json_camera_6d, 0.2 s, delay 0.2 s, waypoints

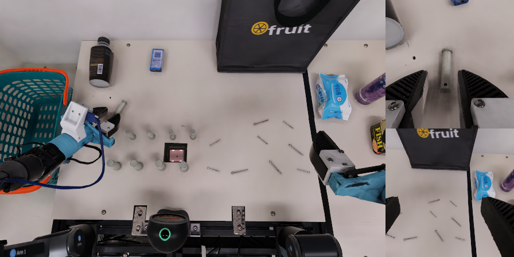R 262 17 368, 0 -55 83, 100 -4 -2, 96. L -253 -42 702, 39 -52 76, 88 44 -16, 33. Camera 691, -1 -29 -96
{"right": {"position": [0.262, 0.017, 0.368], "rotation": [-0.045, -0.832, -0.553, 0.999, -0.040, -0.021], "gripper": 0.096}, "left": {"position": [-0.253, -0.042, 0.702], "rotation": [0.253, -0.734, -0.631, 0.884, 0.441, -0.158], "gripper": 0.033}}

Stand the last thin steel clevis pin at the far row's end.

{"right": {"position": [0.263, 0.017, 0.368], "rotation": [-0.045, -0.831, -0.554, 0.999, -0.040, -0.022], "gripper": 0.096}, "left": {"position": [-0.246, -0.048, 0.716], "rotation": [0.266, -0.719, -0.643, 0.879, 0.454, -0.145], "gripper": 0.033}}
